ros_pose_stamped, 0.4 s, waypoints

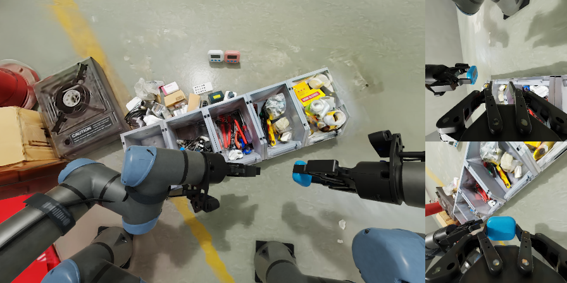R 336 -301 216, 0 57 -82, -34 -77 -54, 65. L 335 -169 185, 0 -82 -57, 0 57 -82, 43. Camera 348 -75 653, 13 4 -99, 7 -100 -4
right_pose: {position: {x: 0.3362, y: -0.3011, z: 0.2165}, orientation: {x: -0.940, y: 0.163, z: 0.050, w: 0.296}}
right_gripper: {position: 0.0650}
left_pose: {position: {x: 0.3349, y: -0.1692, z: 0.1850}, orientation: {x: -0.002, y: -0.887, z: 0.461, w: 0.002}}
left_gripper: {position: 0.0426}

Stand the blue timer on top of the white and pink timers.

right_pose: {position: {x: 0.3360, y: -0.3012, z: 0.2163}, orientation: {x: -0.879, y: 0.370, z: 0.117, w: 0.278}}
right_gripper: {position: 0.0252}
left_pose: {position: {x: 0.3287, y: -0.2391, z: 0.2593}, orientation: {x: -0.002, y: -0.887, z: 0.462, w: 0.001}}
left_gripper: {position: 0.0423}
